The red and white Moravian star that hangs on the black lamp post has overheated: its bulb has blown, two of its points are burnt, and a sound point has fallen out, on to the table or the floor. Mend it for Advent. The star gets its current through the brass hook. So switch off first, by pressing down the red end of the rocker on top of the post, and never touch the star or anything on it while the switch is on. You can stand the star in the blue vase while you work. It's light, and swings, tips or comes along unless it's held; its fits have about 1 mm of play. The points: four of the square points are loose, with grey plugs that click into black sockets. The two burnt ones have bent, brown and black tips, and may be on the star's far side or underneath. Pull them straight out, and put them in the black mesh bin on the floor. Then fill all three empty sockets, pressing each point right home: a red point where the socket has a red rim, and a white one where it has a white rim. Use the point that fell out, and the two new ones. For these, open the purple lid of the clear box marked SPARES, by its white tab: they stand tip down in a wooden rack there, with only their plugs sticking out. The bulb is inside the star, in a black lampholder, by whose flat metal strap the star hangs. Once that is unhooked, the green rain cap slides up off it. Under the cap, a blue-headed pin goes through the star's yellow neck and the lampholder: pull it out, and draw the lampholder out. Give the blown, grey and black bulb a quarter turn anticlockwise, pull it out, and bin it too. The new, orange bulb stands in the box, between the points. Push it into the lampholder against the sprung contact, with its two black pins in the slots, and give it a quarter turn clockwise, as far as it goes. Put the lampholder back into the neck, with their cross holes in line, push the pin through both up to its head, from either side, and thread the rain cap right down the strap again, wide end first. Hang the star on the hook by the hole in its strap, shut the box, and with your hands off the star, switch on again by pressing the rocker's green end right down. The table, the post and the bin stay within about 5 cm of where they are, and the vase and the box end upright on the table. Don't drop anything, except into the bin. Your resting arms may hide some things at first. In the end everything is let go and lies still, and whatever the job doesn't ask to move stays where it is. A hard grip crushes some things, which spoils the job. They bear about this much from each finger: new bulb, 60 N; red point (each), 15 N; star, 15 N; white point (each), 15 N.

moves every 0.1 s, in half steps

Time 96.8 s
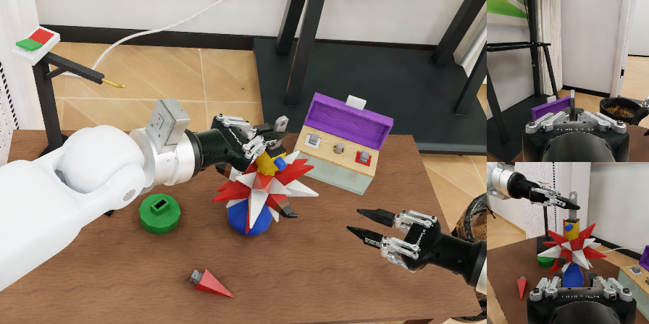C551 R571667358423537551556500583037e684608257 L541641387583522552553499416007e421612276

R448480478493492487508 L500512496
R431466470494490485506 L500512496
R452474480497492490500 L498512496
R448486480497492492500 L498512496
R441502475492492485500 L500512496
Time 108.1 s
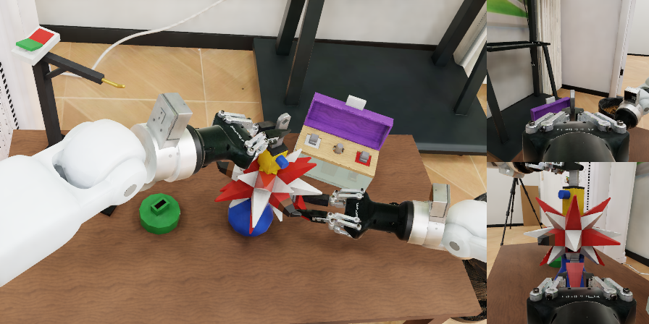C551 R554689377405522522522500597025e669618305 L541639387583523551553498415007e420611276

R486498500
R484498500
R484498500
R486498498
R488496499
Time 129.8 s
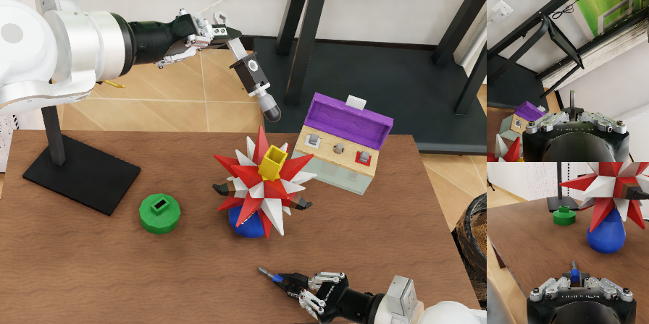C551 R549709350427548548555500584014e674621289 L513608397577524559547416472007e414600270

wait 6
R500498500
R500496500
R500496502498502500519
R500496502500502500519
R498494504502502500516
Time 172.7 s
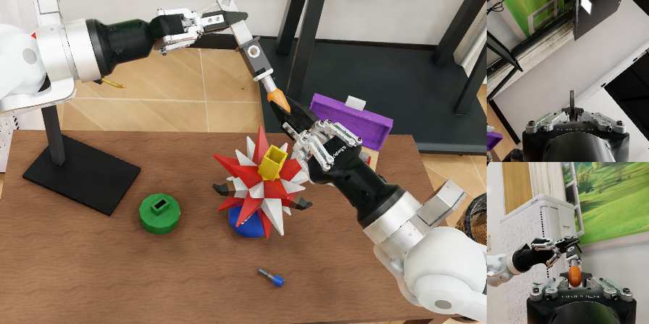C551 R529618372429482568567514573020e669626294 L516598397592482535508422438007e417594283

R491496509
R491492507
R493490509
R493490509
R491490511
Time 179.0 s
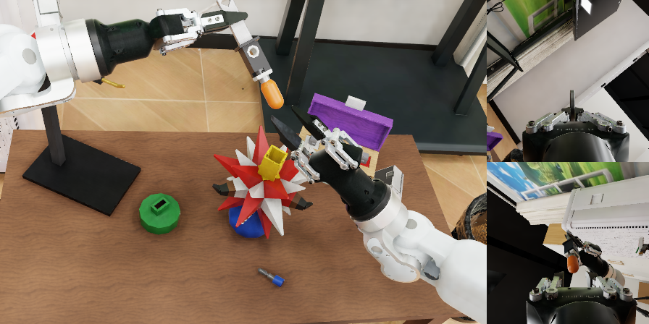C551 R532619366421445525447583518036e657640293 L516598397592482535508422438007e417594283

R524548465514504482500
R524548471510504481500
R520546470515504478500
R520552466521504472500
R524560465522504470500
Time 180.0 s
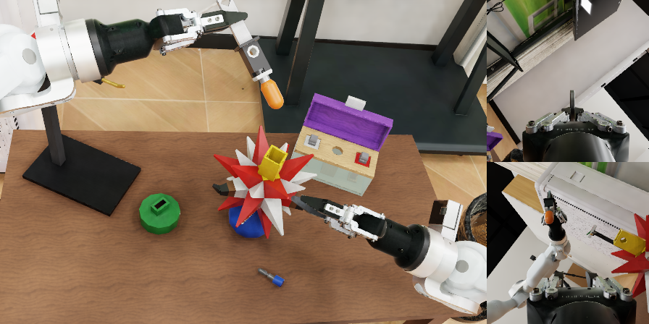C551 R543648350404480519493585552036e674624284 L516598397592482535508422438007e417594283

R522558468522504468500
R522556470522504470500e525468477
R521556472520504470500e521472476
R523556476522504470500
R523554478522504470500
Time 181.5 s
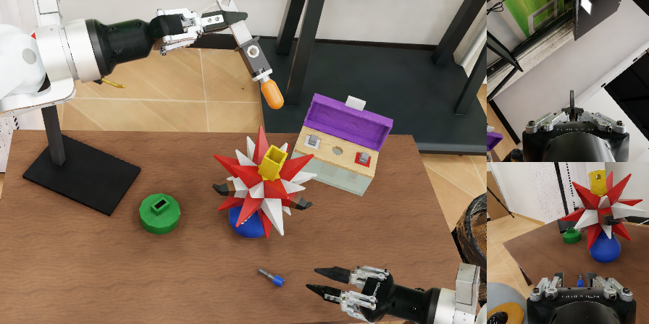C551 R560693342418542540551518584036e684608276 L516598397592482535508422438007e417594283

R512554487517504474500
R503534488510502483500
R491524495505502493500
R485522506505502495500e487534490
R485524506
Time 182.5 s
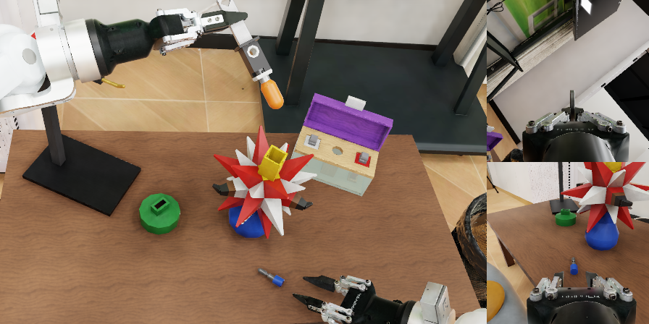C551 R558704344426549547554501584036e680617275 L516598397592482535508422438007e417594283

R494514503
R494508499
R498506500
hold
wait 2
R487510505
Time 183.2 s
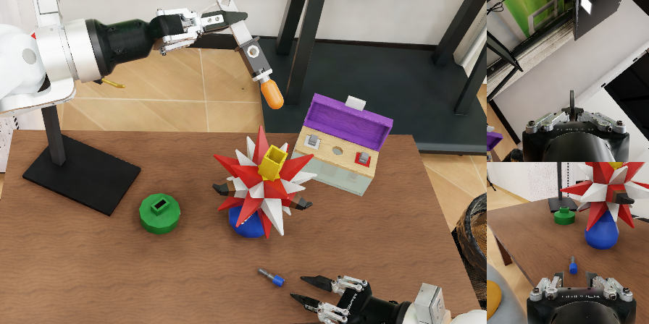C551 R557705345427549548555500584036e679619275 L516598397592482535508422438007e417594283

R477516509500496500500
R477514509
R484512512
R485512508
R485510508
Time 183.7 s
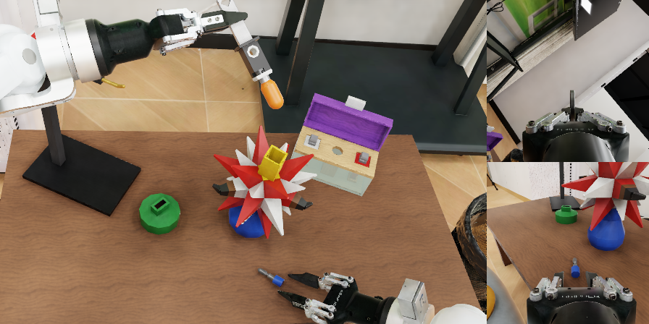C551 R552708347426549546553501585036e676625276 L516598397592482535508422438007e417594283

R489508505
R491506505
R491508505
R489508507
R491506505
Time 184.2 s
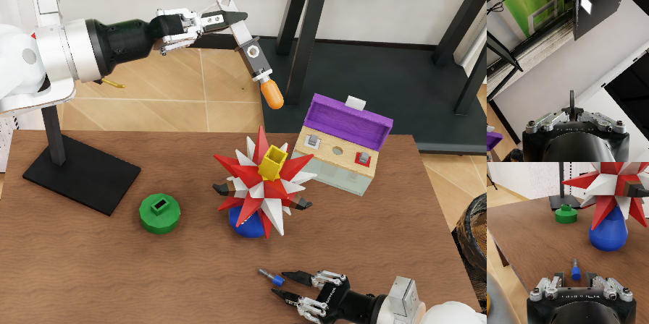C551 R550710349426549546553501585036e674627277 L516598397592482535508422438007e417594283

R496502502
hold
R500502498500500498464
R500502500500500498464
R498498500500500500476
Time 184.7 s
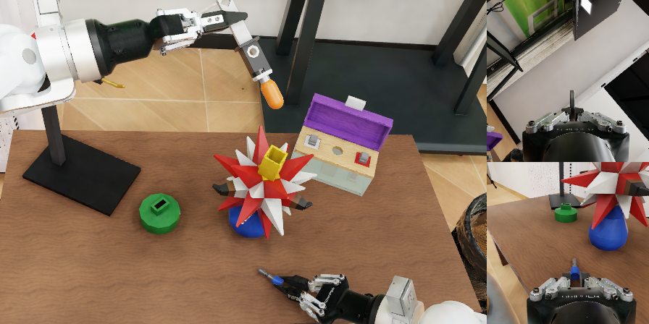C551 R550710349427549546553500584014e674627277 L516598397592482535508422438007e417593283

R498498500500500500487
R498498500500500500487
R500500500500500500487
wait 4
R502470496 L508506497505492509494
R505440495 L519512492510486517494
R505428495 L522508484510488517494
R512436481504498504490 L524504485510490517494
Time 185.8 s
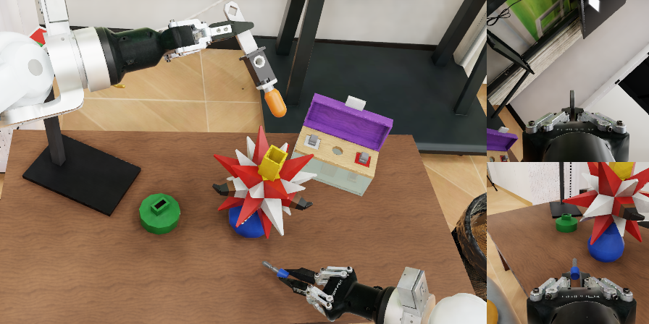C551 R550700348426549547553500585014e677621277 L518601396590490542522427435007e415592279

R522440466504496504490 L521506488512488520494
R526450463502496502490 L521502488512488518494
R528444469504496504490 L522504486512488518494
R532440471504498504490 L524506485512488520494
R531448475504498504490 L522504484512488518494
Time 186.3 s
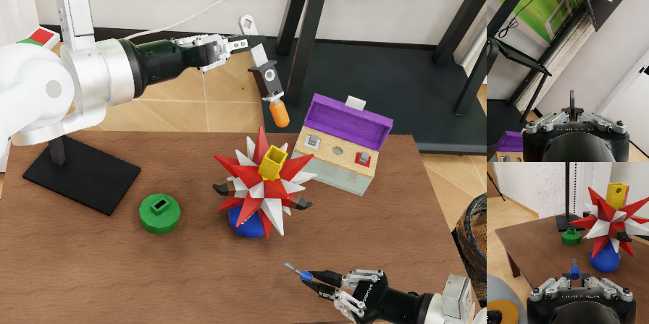C551 R557686341423544546551500586014e685606275 L523603394585501552542439433007e413590274

R525444497504496504490 L524504485512488518494
R526442517504496504490 L524510487512488520494
R523442529505496505490 L524506487510490517494
R519450541506498503490 L522506486510488517494
R516452554506498503490 L522508486512486520494
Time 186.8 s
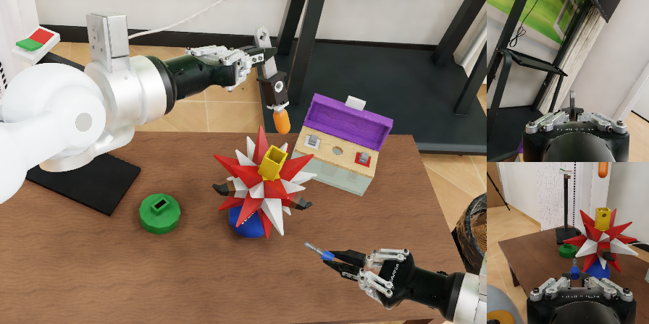C551 R562673346420539545549500587014e688594276 L527606392577510563560455434007e412588271

R514454556506498503490 L524508483512488518494
R515460562506498503490 L526506485512490518494
R515462564 L526508487512488518494
R515462564504500500490 L526506485510488515494
R493466560506500503490 L528510483510488517494
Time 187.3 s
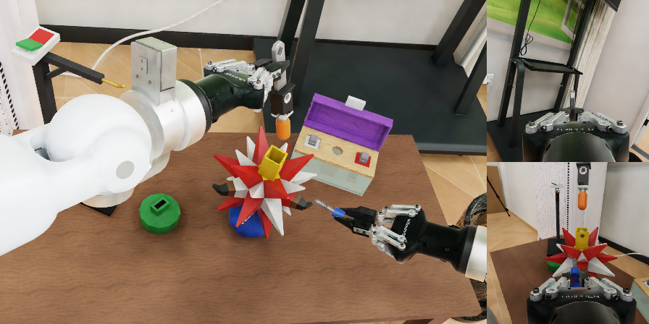C551 R564664359418537544547499588014e688593278 L532608389566515573574473439007e413589273

R475474556e485560506 L526510485510488519494
R470476547e483562508 L526508483510492515494
R484482530 L518502488507496509494e507516511
R494492513 L519508490507490513494e513522524
R502500504 L521510490512484520494
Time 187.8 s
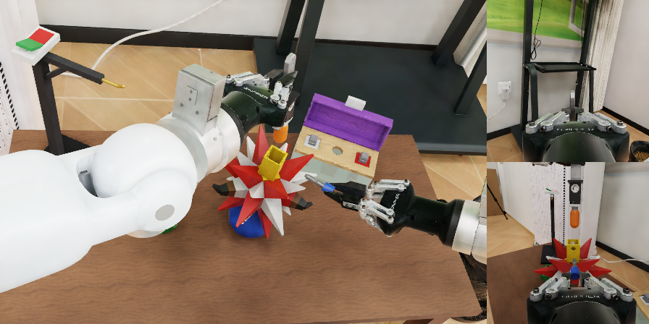C551 R560660367418535545547498588014e685602279 L535610387555517582583490446007e415592279

L528506483508492515494
L520516484505496511494
L509514493505494509494
L511518491503496506494
L511514493503496506494
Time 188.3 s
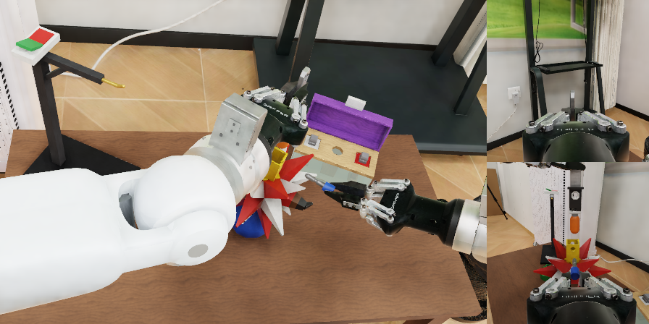C551 R560660367418535545547498588014e685602279 L539612385550518585586500450007e418596285

L509516495503496506494
L511514493503496506494
L507512495501496506494
L507506495
hold
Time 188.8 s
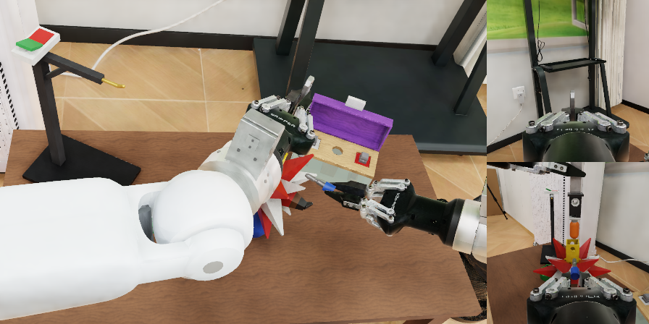C551 R560660367418535545547498588014e686602279 L541615384546518587588505453007e421598289

hold
hold
L498514496
L497528492502498500494
L495540495
L496540500
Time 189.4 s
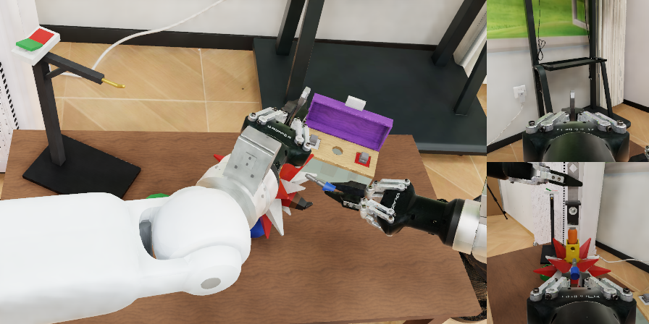C551 R560660367418535545547498588014e686602279 L540620383545517588588506453007e421600288

L498530502
L500518500
L500514500
L500514500
L500518502
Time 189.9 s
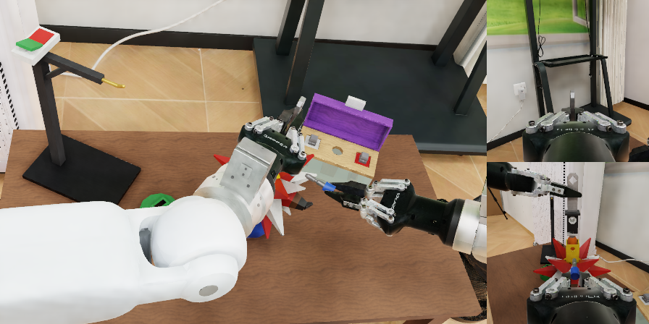C551 R560660367418535545547498588014e686602279 L540624383545518588588506454007e421602288

L500518502
L500516500
L500514500
L500508500
hold
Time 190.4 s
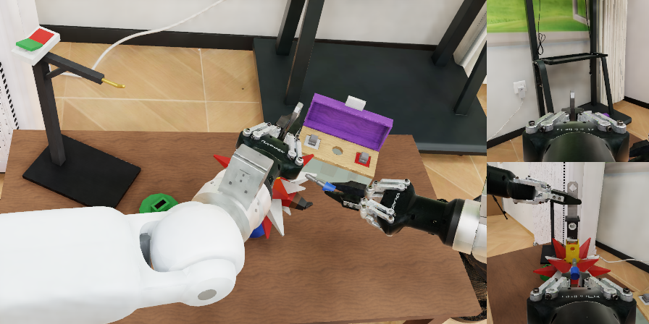C551 R560660367418535545547498588014e686602279 L540627383545518588588506454007e422603288

hold
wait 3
L500506500
L500512502
L500514502
L500514500
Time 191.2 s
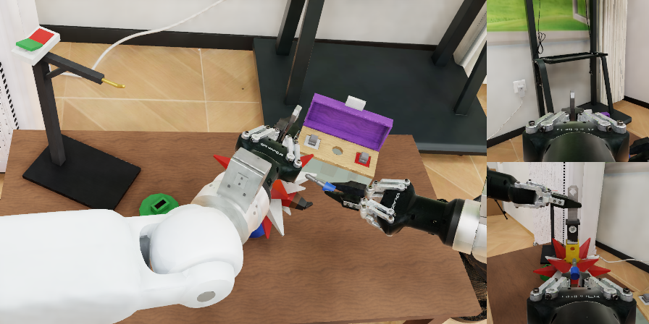C551 R560660367418535545547498588014e686602279 L540629384545518588588506454007e422603288

L500514500
L500514500
L500514500
L500514500
L500512500
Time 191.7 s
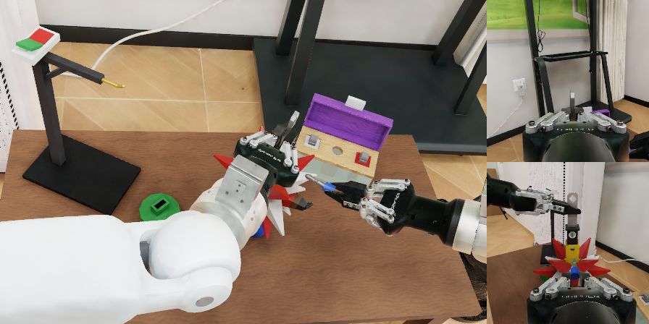C551 R560660367418535545547498588014e686602279 L540632384545517588588506454007e422604287

L500514502
L500514502
L500514500500498502494
L500512500
L502514500
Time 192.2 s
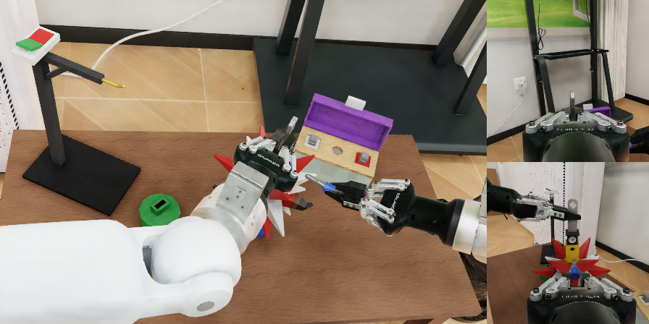C551 R560660367418535545547498588014e686602279 L540635384544518588589506454007e423606288

L500514502
L500514500
L500514500
L500514500
L500514500
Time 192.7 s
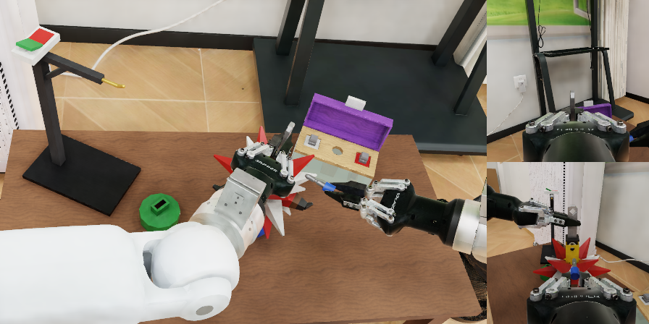C551 R560660367418535545547498588014e686602279 L540638384544518588589506454007e423607288

L500514500
L500512500
L500512500
L502514502
L502514500
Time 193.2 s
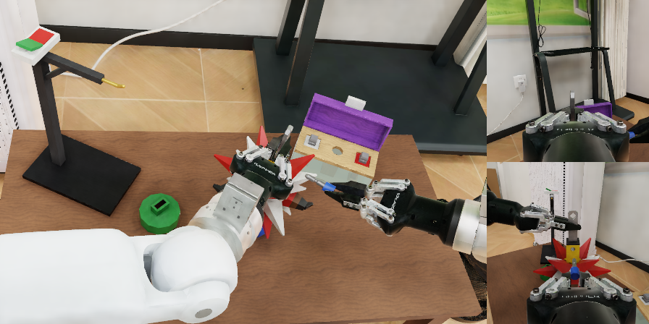C551 R560660367418535545547498588014e686602279 L540640384544517588589506454007e424608288

L500520498e503514492
L500500500500500500494
hold
hold
hold
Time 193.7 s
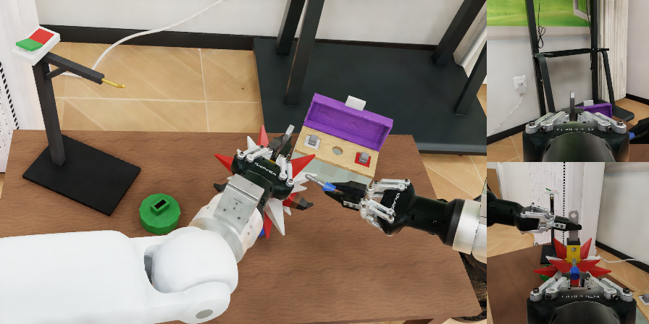C551 R560660367418535545547498588014e685603280 L540640385544516588589506454007e424609287

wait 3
R487500507500498502490 L502504498
R479500510 L502506498
R476500513 L500506500
R485500506 L500506500
R489500507500500502490 L500506498
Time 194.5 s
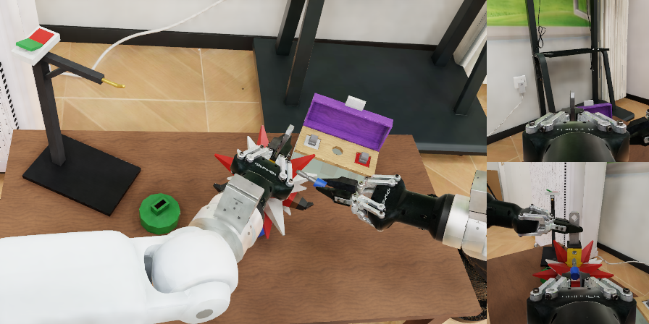C551 R556660369417534544547499588014e683607281 L540640385544516588589506454007e424609287

R487500507 L500506498
R485500506500498502490 L500506498
R483500506 L500506500
R485502508500500502490 L500506500
R489500505 L500506498
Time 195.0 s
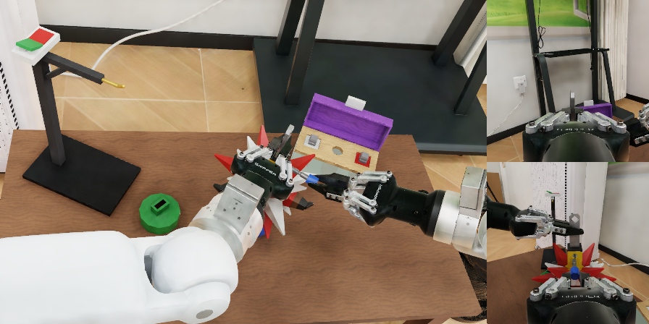C551 R553660370416533544546499589014e682611282 L540640385544516588589506454007e424609287

R496500504 L500506498
L500506498
L500506498
L500506498
L500506498
L500506498
L500506500
L500506500
R494500501 L500506498
R489500505 L500506498
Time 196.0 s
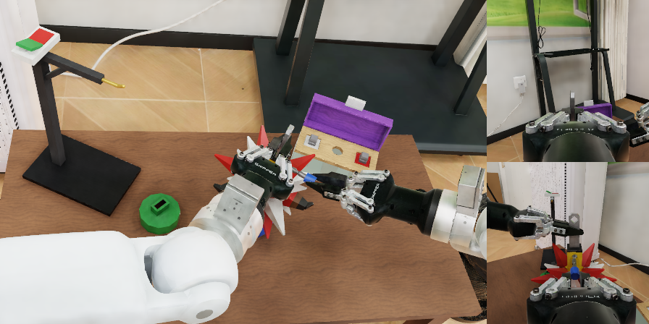C551 R552661371416533544546499589014e681612283 L540640385544516588589506454007e424609287

R487498505 L500506498
R489498507 L500506498
R487498507 L500506498
R489498505 L500506498
R488498503 L500506498
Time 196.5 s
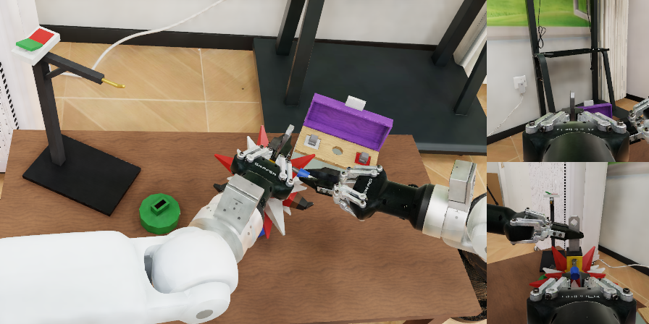C551 R549660373416533544546499589014e679615284 L540640385544516588589506454007e424609287

R485500504 L500506498
R485500504 L500506498
R488500503 L500506498
R488500503 L500506498
R488500503 L500506498
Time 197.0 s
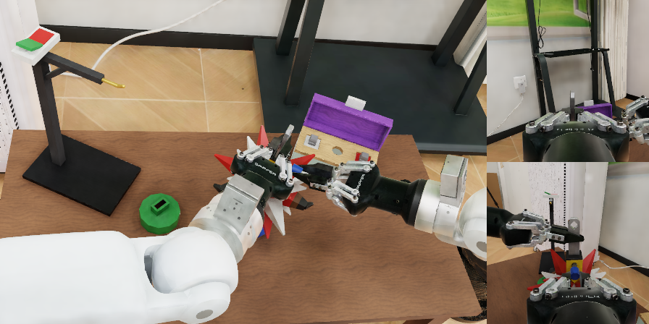C551 R547660374417533544546499589014e677618286 L540640385544516588589506454007e424609287

R486500502 L500506498
R486500502 L500506498
R488500503 L500506498
R488500503 L500506498
R488500503 L500506498
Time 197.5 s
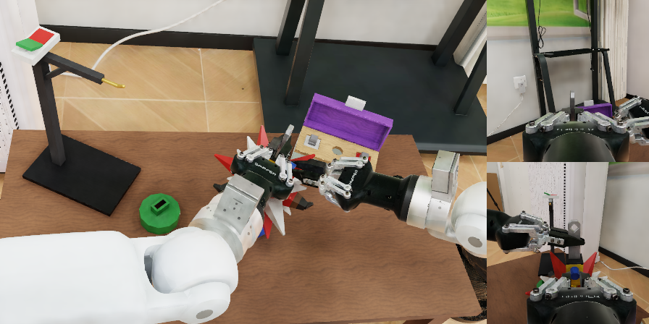C551 R544660376417533544546499589014e675621288 L540640385544516588589506455007e424609287

R488500503 L500506498
R488500503 L502506498
R500500500 L504506496
R500500500 L507508495
L507508495
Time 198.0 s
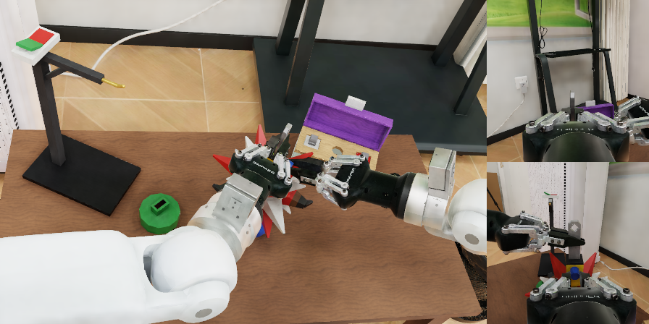C551 R543659376416533544546499589014e675621289 L539640385543516589589507455007e424609287

L507506495
L507506495
R498500500500500500519 L507506495
R498500500500500500519 L507506495
R498500500500500500516 L505506495
R498498498500500500505 L502506496
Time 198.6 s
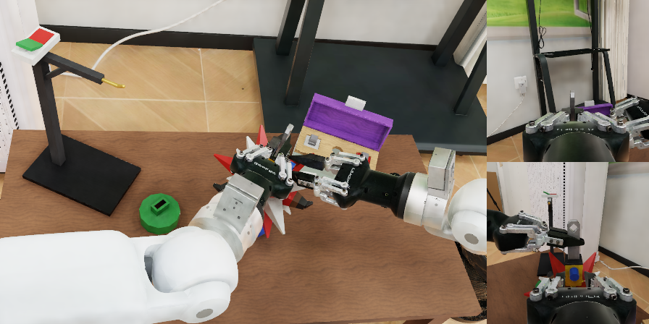C551 R543660377417534544547499589031e675621288 L540640385544516588589506455007e424609287

R498498498 L502506496
R498498498 L502506496
R498498498 L502506496
R524488485 L502506496
R547480473 L502506496
R559484475 L500506498
R540492485 L500506498
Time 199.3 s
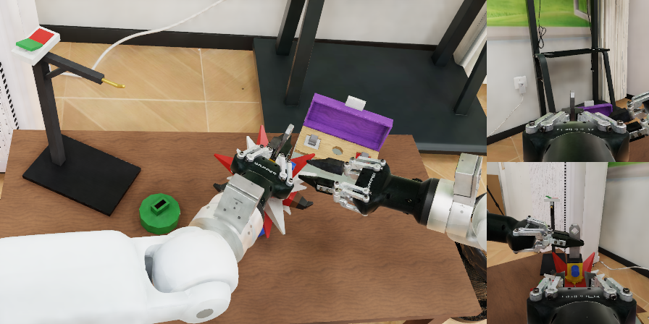C551 R549656372416533544546500589031e680614284 L540640385544516588589506455007e424609287

R534494486 L500506496
R534492488 L500506496
R534494488 L500506498
R527496491 L500506498
R523498493 L500506498
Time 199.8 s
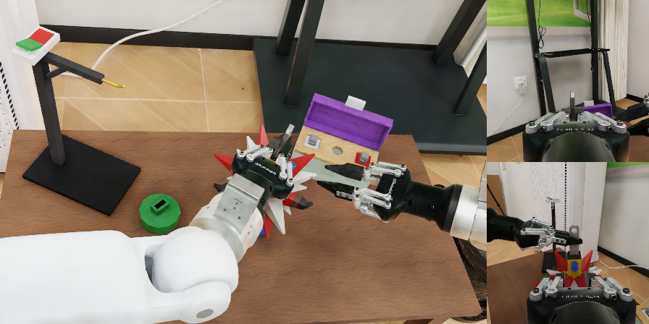C551 R556654369416533544546499589031e685604281 L540640385544516588589506455007e424609287

R519498494 L500506498
R517498496 L500506498
R517498496 L500506498
R519498496 L500506498
R517498496 L500506498
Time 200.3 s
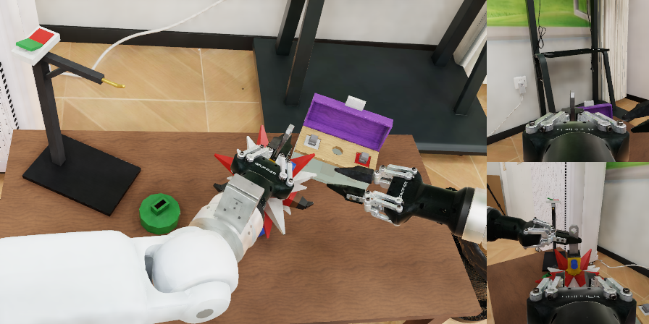C551 R559653367416533544546499589031e686599279 L540640385544516588589506455007e424609287

R510500499 L500506498
R506502501 L500506498
R504502502 L500506498
R504502502 L500506498
R504502502 L500506498
R504502502 L500506498
R504502502 L500506498
R504502502 L500506498
L500506498
L500506498
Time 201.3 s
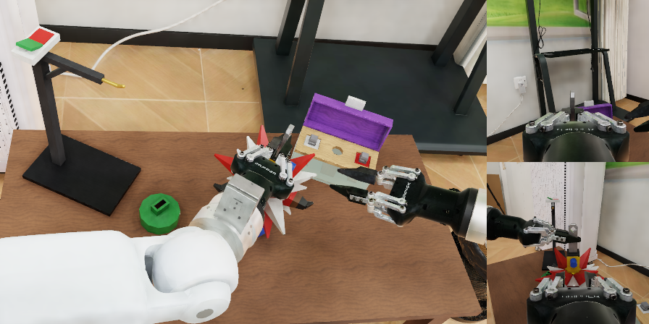C551 R561653367417533544546499589032e687597279 L540640385544516588589506455007e424609287

L500506498
L500506498
L492502503498500496494
L485498506495500491494
L481498510495500491494
L485494510495500493494
L489494511
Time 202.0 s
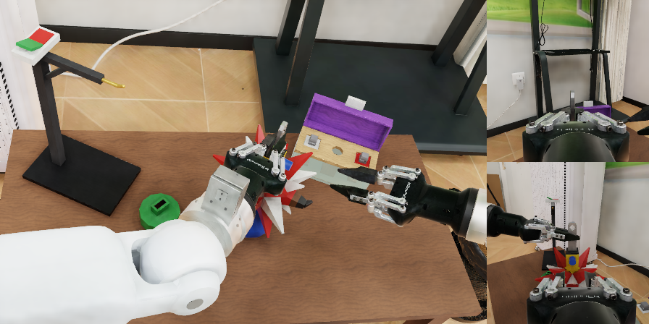C551 R561653367417533544546499589032e687597279 L538640386546517587589499454007e422608285

L493496507
L495496505
L495502505
L495508505
L496512504
L496514502
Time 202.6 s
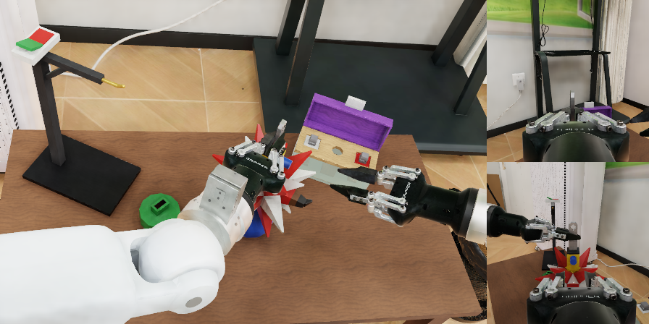C551 R561653367417533544546499589032e687597279 L538640387546516587589499454007e422608285

L496514502
L496514502
L494514501
L494514499
L494514499
L494514499
L494514499
L494514499
R508520497495498489500 L494514499
R515540492488498480500 L494514499
R515548494487500476500 L494514499
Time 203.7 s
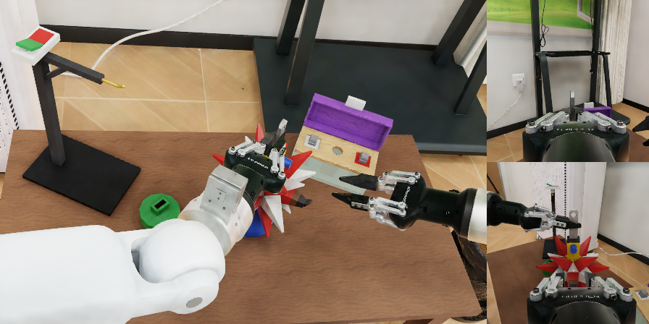C551 R564659366420544541546500589031e687597280 L538640387546515587589499453007e423608285

R509544493488498479500 L494514499
R500526496493498487500 L494514499
R489516505497498494500 L494514499
R483518508 L494514499
R481514508 L494514499
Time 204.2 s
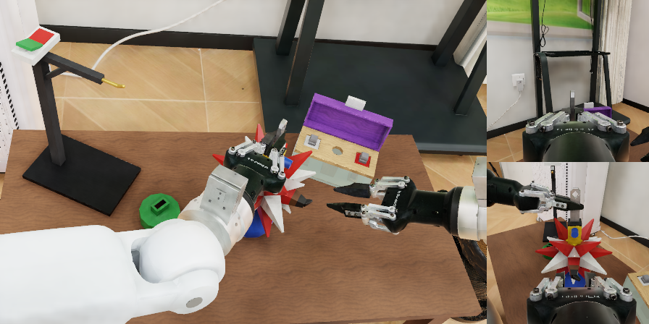C551 R563665366424553538545499590032e685602282 L538640387546515587589499453007e423608285

R483514506 L494514499
R487512505498500498500 L494514499
R487510505 L494514499
R487508507 L494514499
R487510505 L494514499
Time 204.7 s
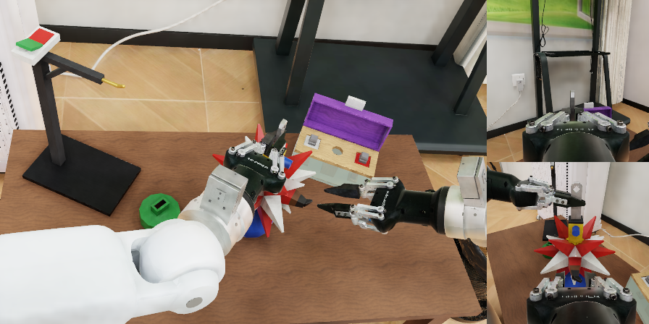C551 R560668367425554538544500590032e683607284 L538640387546515587589499453007e423608285

R491508505498502498500 L494514499
R496504502 L494514499
R496498502 L494514499
R496498498 L494514499
R496498498 L494514499
R496500498 L494514499
R496500498 L494514499
L494514499
L494514499
L494514499
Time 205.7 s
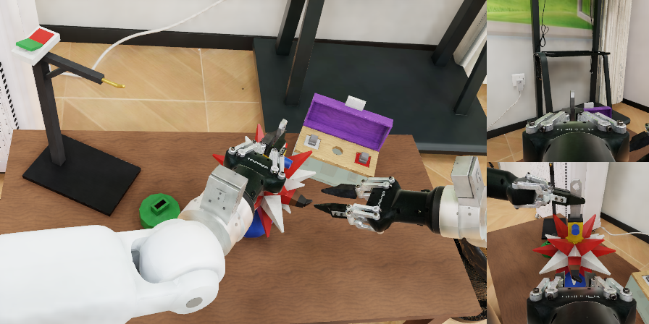C551 R559669368426555538545500589032e682609285 L538640387546515587589499453007e423608285

L494514499
R483514508502500502500 L494514499
R468524514502500504500 L494514499
R468528514 L494514499
R476522515 L494514499
R482518514500500502500 L494514499
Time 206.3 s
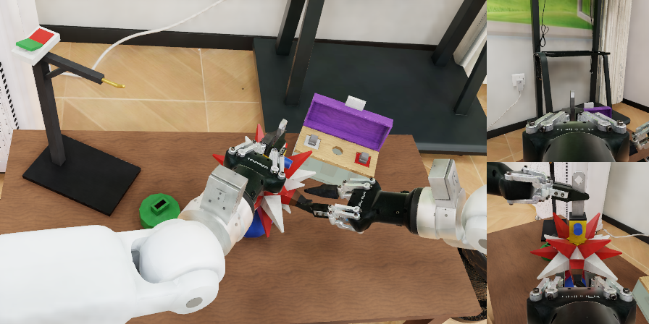C551 R553673370424553538545500589032e678616287 L538640387546515587589499453007e423608285

R484514512 L494514499
R489512511 L494514499
R489510509 L494514499
R491510507 L494514499
R489510507 L494514499
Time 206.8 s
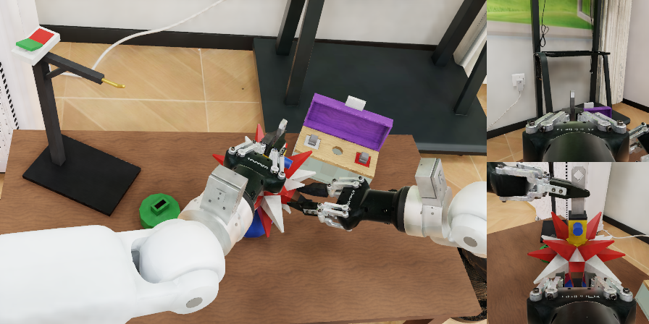C551 R550676372424552538545500589032e675621289 L538640387546515587589499453007e423608285

R489510507 L494514499
R491508505 L494514499
R496506502 L494514499
L494514499
R500502500500500500494 L494514499
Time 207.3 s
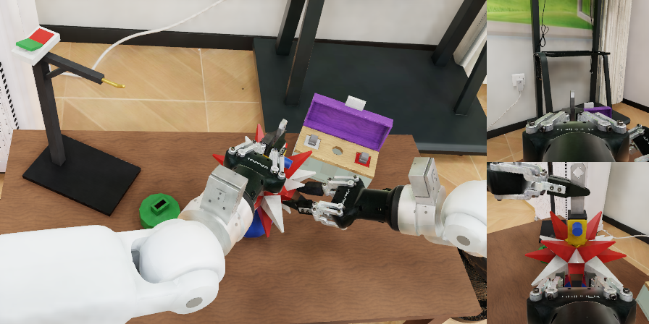C551 R548677373424552538545500589032e674622290 L538640387546515587589499453007e423608285

R500502500500500500494 L494514499
R500502498500500500489 L494514499
R498502496500500500489 L494514499
R498502496500500500489 L494514499
R498502496500500500494 L494514499
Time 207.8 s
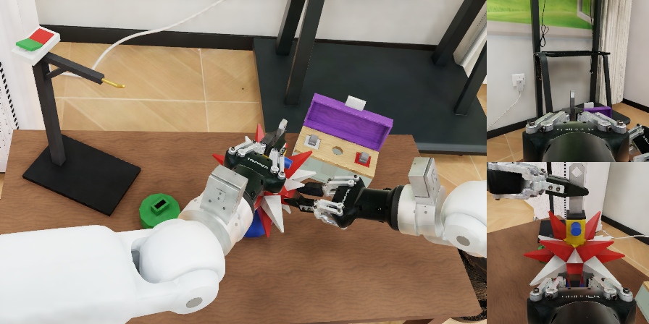C551 R548677374424552539546500589025e674622290 L538640387546515587589499453007e423608285

R498502496500500500494 L494514499
R498502496500500500494 L494514499
R498502496498500500504 L494514499
L494514499
L494514499
L494514499
L494514499
L494514499
L494514499
R505502495 L494514499
R511502491 L494514499
R518502488 L494514501
R520502486 L492514501
